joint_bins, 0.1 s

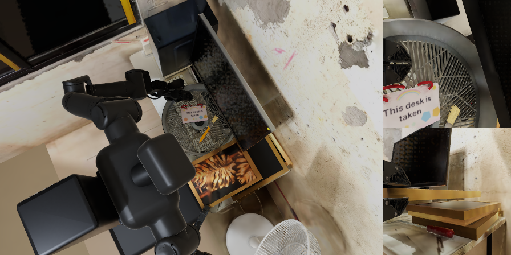R joints 57 -30 7 -96 -92 9 60, 136 -201 105, 83 56 0, 0 1 -100, 20. L joints 40 41 8 -116 25 26 -14, 320 323 52, 64 -30 -70, -42 -91 0, 4. Camera 107 -108 1475, 10 20 -98, 89 -46 0

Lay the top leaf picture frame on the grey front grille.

131 133 132 126 134 123 128 0 128 128 128 128 128 128 128 8
